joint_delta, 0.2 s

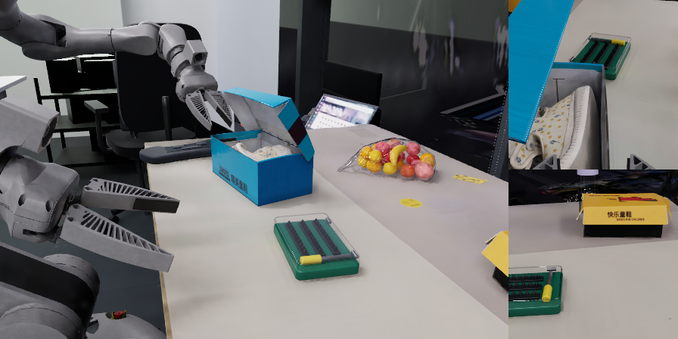R joints -128 4 8 -162 6 -16 5, 335 -266 125, 93 -2 -38, -3 -100 -1, 119. L joints 76 63 -24 -108 -38 15 -67, 430 229 131, 32 -81 -50, -93 -37 -1, 43. Camera 372 -697 358, 14 93 -35, 99 -15 0

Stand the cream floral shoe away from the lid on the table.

L560559409481459567510505
